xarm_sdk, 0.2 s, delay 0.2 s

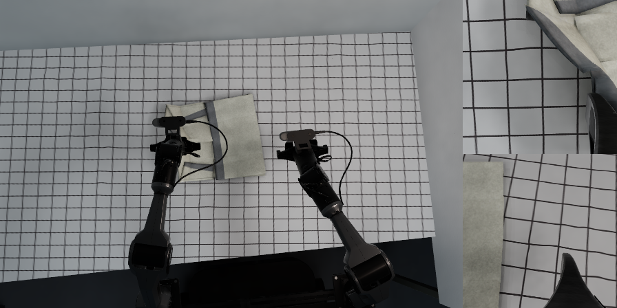R 460 -137 160, 61 4 -79, 7 -100 0, 41. L 471 223 128, 29 0 -96, -1 -100 0, 12. Camera 240 65 1461, 14 0 -99, -4 -100 0
right.set_servo_cartesian([460.3, -136.9, 160.2, 179.7, -38.0, 4.3])
right.set_gripper_position(350)
left.set_servo_cartesian([470.9, 223.4, 127.6, -179.8, -17.0, -0.6])
left.set_gripper_position(100)

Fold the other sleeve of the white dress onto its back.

right.set_servo_cartesian([445.7, -199.6, 162.9, 180.3, -38.6, 4.4])
right.set_gripper_position(356)
left.set_servo_cartesian([474.6, 175.8, 178.6, -180.6, -19.4, 3.3])
left.set_gripper_position(0)
